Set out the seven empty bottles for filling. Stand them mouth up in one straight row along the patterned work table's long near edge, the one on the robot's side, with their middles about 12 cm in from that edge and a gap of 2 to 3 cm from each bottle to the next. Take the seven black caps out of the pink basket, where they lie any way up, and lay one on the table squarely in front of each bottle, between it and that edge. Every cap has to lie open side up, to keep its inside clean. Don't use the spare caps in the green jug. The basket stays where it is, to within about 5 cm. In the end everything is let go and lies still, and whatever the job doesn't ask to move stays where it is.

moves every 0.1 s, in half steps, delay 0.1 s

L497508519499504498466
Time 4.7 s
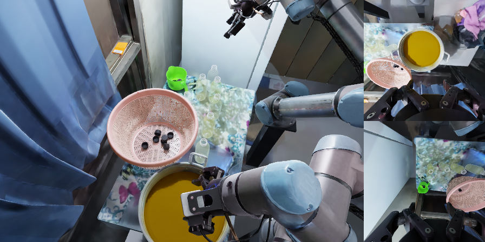C557 R545648457450585515476503403088 L501650283451586514472500404088

L494518537499508498466
L483544581496522493466
L471570620493534490490
L463594658490550486476
L458610684487564483490
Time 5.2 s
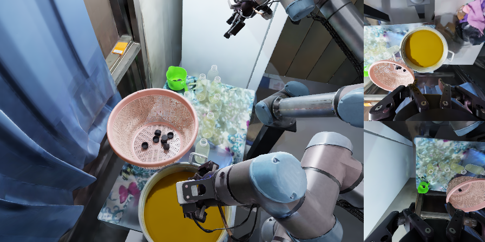C557 R545648457450585515476503403088 L498656293456588517463500407054

L456620701482576480500
L457624711480584479500
L461624716475590478500
L462622720473594478500
L464624720471596479500
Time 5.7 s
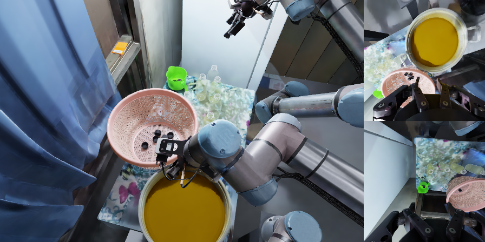C557 R545648457450585515476503403088 L492672320472593522432497427054

L465626717470596481500
L463634712469596484500
L462642708467594486500
L460654698468588488500
L457664690468582490500
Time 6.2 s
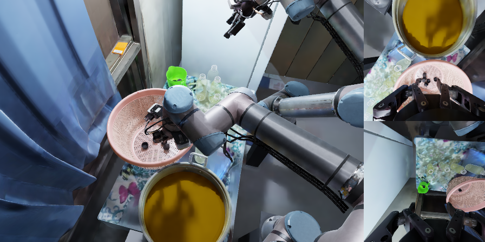C557 R545648457450585515476503403088 L486693356492599514404496474054

L457674674471572493500
L457682657474564495500
L465676622481548497500
L473668589485534500500
L482638555492520500500
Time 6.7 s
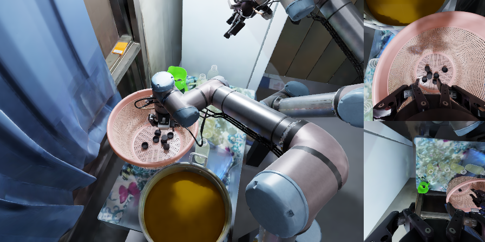C557 R545648457450585515476503403088 L480719379498600502400498507054

L490610532496512501500
L494574516498506501500
L498546507
L501526502
L500514500
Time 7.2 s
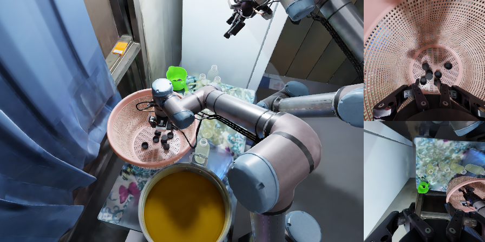C557 R545648457450585515476503403088 L478732383498600501401498512054

L500508500
L500504500
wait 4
L494520500
L487540499499500502500
L485570500
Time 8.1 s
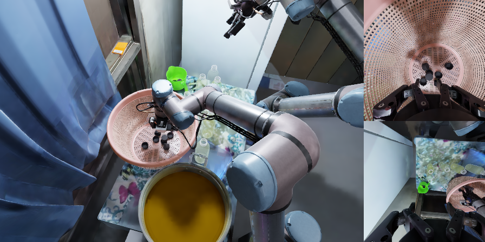C557 R545648457450585515476503403088 L478734383498600500401498512054

L485596498499500504500
L487592497
L491582496
L493558498
L497536497
